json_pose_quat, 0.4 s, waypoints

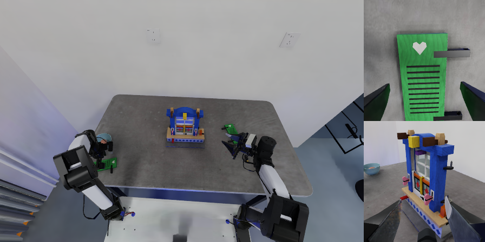R 326 -214 243, 54 83 -13, 84 -55 -3, 49. L 250 462 54, -1 0 -100, -95 -30 1, 81. Camera -105 -5 890, 64 3 -77, 5 -100 1
{"right": {"position": [0.326, -0.214, 0.243], "rotation": [0.324, -0.666, -0.350, -0.574], "gripper": 0.049}, "left": {"position": [0.250, 0.462, 0.054], "rotation": [0.000, 0.806, -0.592, -0.004], "gripper": 0.081}}

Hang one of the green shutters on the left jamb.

{"left": {"position": [0.251, 0.463, 0.018], "gripper": 0.082}}
